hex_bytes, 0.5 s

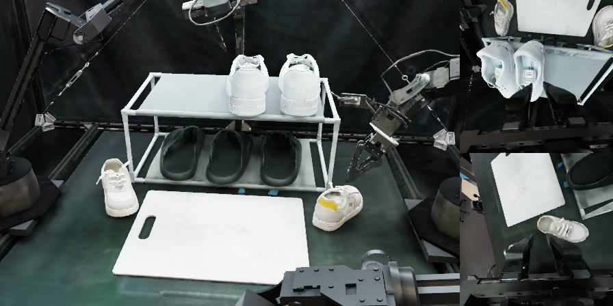R 243 460 754, -58 81 -12, 30 35 89, 30. L 4 252 952, 22 97 8, -97 23 -4, 23. Camera 582, 0 48 88, 100 -1 0

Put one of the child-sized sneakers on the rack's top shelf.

7C8801A9A7F87F980E7FD7FC7FF7FE8008008009C8
